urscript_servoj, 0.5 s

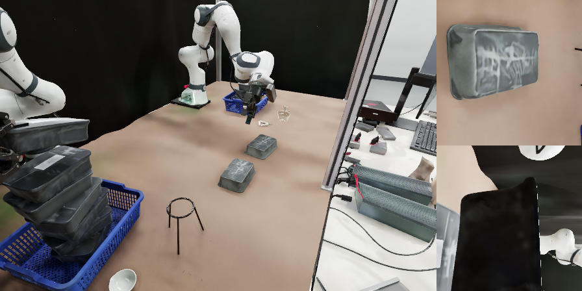R joints -30 28 -13 -81 33 39 114, 388 -686 398, -48 83 -29, -15 25 96, 50. L joints -28 30 -5 -102 -67 141 19, 581 53 191, 3 -74 -67, 1 -67 74, 87. Camera 948 -853 630, -42 75 -51, 87 49 0
servoj([-0.5151, 0.4876, -0.2267, -1.4116, 0.5697, 0.6820, 1.9916]) # right
rq_move(111) # right
servoj([-0.4828, 0.5229, -0.0830, -1.7740, -1.1607, 2.4573, 0.3232]) # left
rq_move(1) # left

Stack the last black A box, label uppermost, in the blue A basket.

servoj([-0.5147, 0.5016, -0.2299, -1.4437, 0.5213, 0.7136, 1.9534]) # right
rq_move(227) # right
servoj([-0.5181, 0.5932, -0.0447, -1.6814, -1.0661, 2.4473, 0.2105]) # left
rq_move(0) # left
